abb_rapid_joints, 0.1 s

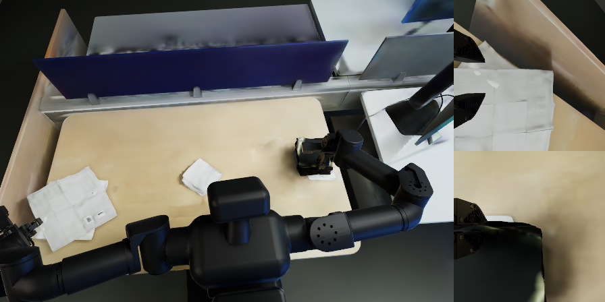R joints -107 -86 126 -114 -7 34 65, 372 -444 131, -1 -1 -100, 99 -11 -1, 9. L joints -42 116 -91 -80 110 12 -12, 180 830 183, 45 35 -82, 54 -84 -6, 43. Camera -112 32 1289, 46 -3 -89, -8 -100 -1
T_ROB_R: MoveAbsJ [-107.1,-86.2,125.8,-113.9,-6.6,33.6,64.6], vmax, fine, tool0;
T_ROB_R: g_MoveTo 9.0;
T_ROB_L: MoveAbsJ [-41.9,116.0,-90.9,-79.8,110.1,12.2,-12.4], vmax, fine, tool0;
T_ROB_L: g_MoveTo 43.0;

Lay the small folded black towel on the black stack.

T_ROB_R: MoveAbsJ [-107.1,-86.3,125.6,-113.9,-6.6,33.4,64.4], vmax, fine, tool0;
T_ROB_R: g_MoveTo 0.0;
T_ROB_L: g_MoveTo 43.5;
